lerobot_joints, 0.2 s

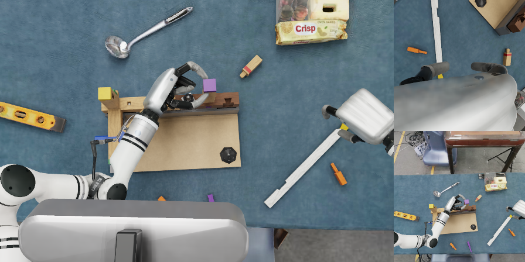R joints 49 -58 -37 -64 -95 87 31, 384 -353 213, -2 28 -96, 72 67 18, 38, tips 3 96 121, -9 129 148, -17 78 93, -35 75 87, -51 83 81. L joints -70 -100 -10 -84 39 67 -28, 467 -60 228, 8 -100 0, 100 8 3, 27, tips -2 90 119, 19 116 149, 18 81 75, 34 84 74, 51 87 68. Camera 226 -42 1136, 15 0 -99, 0 -100 0
{"right_j1.pos": 49.3, "right_j2.pos": -58.3, "right_j3.pos": -37.1, "right_j4.pos": -63.8, "right_j5.pos": -95.3, "right_j6.pos": 86.9, "right_j7.pos": 30.5, "right_grip.pos": 36, "right_thumb_x.pos": 3.4, "right_thumb_y.pos": 96.2, "right_thumb_z.pos": 120.8, "right_index_x.pos": -9.2, "right_index_y.pos": 129.3, "right_index_z.pos": 148.0, "right_middle_x.pos": -17.3, "right_middle_y.pos": 78.4, "right_middle_z.pos": 92.9, "right_ring_x.pos": -34.6, "right_ring_y.pos": 74.8, "right_ring_z.pos": 87.4, "right_little_x.pos": -51.3, "right_little_y.pos": 83.2, "right_little_z.pos": 81.4, "left_j1.pos": -69.7, "left_j2.pos": -99.6, "left_j3.pos": -9.5, "left_j4.pos": -83.6, "left_j5.pos": 38.8, "left_j6.pos": 66.6, "left_j7.pos": -28.3, "left_grip.pos": 27, "left_thumb_x.pos": -1.6, "left_thumb_y.pos": 89.6, "left_thumb_z.pos": 119.5, "left_index_x.pos": 19.2, "left_index_y.pos": 115.7, "left_index_z.pos": 149.4, "left_middle_x.pos": 18.2, "left_middle_y.pos": 80.5, "left_middle_z.pos": 75.1, "left_ring_x.pos": 33.8, "left_ring_y.pos": 83.6, "left_ring_z.pos": 73.5, "left_little_x.pos": 50.9, "left_little_y.pos": 86.5, "left_little_z.pos": 68.4}

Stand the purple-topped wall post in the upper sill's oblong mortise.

{"right_j1.pos": 49.3, "right_j2.pos": -58.3, "right_j3.pos": -37.1, "right_j4.pos": -63.8, "right_j5.pos": -95.3, "right_j6.pos": 86.9, "right_j7.pos": 30.5, "right_grip.pos": 40, "right_thumb_x.pos": 3.4, "right_thumb_y.pos": 96.2, "right_thumb_z.pos": 120.8, "right_index_x.pos": -9.2, "right_index_y.pos": 128.8, "right_index_z.pos": 147.9, "right_middle_x.pos": -17.4, "right_middle_y.pos": 78.4, "right_middle_z.pos": 93.1, "right_ring_x.pos": -34.5, "right_ring_y.pos": 74.8, "right_ring_z.pos": 87.3, "right_little_x.pos": -51.3, "right_little_y.pos": 83.2, "right_little_z.pos": 81.3, "left_j1.pos": -69.2, "left_j2.pos": -100.9, "left_j3.pos": -9.0, "left_j4.pos": -81.6, "left_j5.pos": 39.9, "left_j6.pos": 66.4, "left_j7.pos": -29.4, "left_grip.pos": 0, "left_thumb_x.pos": -1.6, "left_thumb_y.pos": 89.5, "left_thumb_z.pos": 119.7, "left_index_x.pos": 19.2, "left_index_y.pos": 116.1, "left_index_z.pos": 149.5, "left_middle_x.pos": 18.3, "left_middle_y.pos": 80.4, "left_middle_z.pos": 75.2, "left_ring_x.pos": 33.8, "left_ring_y.pos": 83.6, "left_ring_z.pos": 73.4, "left_little_x.pos": 50.8, "left_little_y.pos": 86.6, "left_little_z.pos": 68.2}
